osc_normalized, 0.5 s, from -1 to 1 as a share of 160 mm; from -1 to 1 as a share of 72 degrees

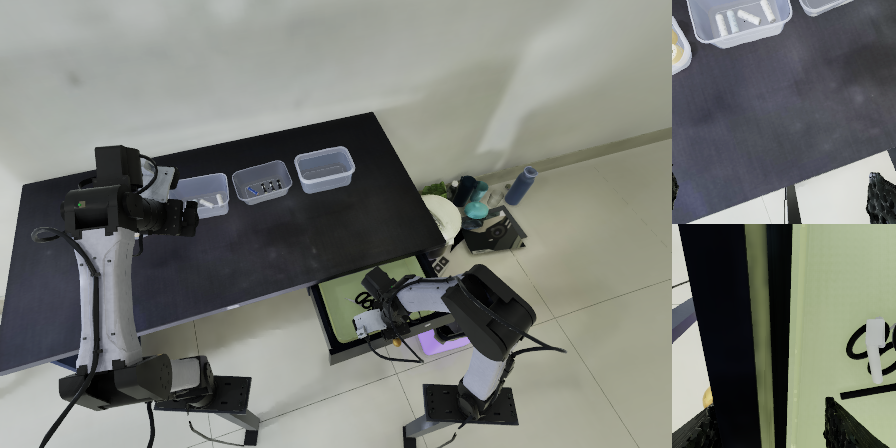R 192 -131 -55, 2 2 -100, 94 34 2, 48. L 278 352 316, 51 0 -86, -2 -100 -1, 94. Camera -138 17 960, 55 0 -84, 3 -100 2

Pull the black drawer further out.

[0.000, 0.002, -0.001, 0.000, 0.001, -0.003, -0.01, 0.000, 0.000, 0.000, 0.000, 0.000, 0.000, -1.00]
